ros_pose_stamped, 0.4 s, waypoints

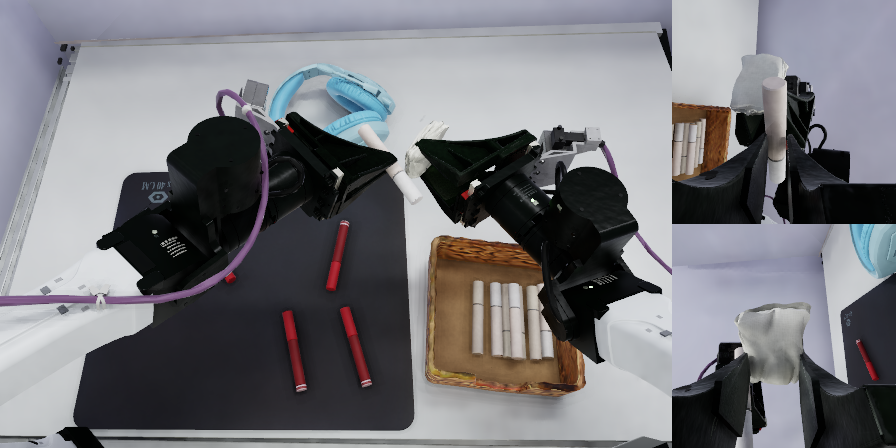R 352 -97 226, 82 56 -7, -7 -3 -100, 37. L 322 -36 264, 69 -69 -24, 8 -26 96, 14. Camera 10 -17 737, 44 5 -89, 2 -100 -4
right_pose: {position: {x: 0.3518, y: -0.0972, z: 0.2264}, orientation: {x: -0.644, y: 0.349, z: -0.312, w: 0.605}}
right_gripper: {position: 0.0374}
left_pose: {position: {x: 0.3216, y: -0.0361, z: 0.2639}, orientation: {x: 0.745, y: 0.254, z: 0.272, w: 0.554}}
left_gripper: {position: 0.0141}

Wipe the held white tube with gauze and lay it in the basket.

right_pose: {position: {x: 0.4600, y: -0.2349, z: 0.2269}, orientation: {x: -0.564, y: 0.466, z: -0.430, w: 0.529}}
right_gripper: {position: 0.0000}
left_pose: {position: {x: 0.2863, y: -0.1644, z: 0.1818}, orientation: {x: 0.905, y: 0.105, z: 0.172, w: 0.373}}
left_gripper: {position: 0.0000}
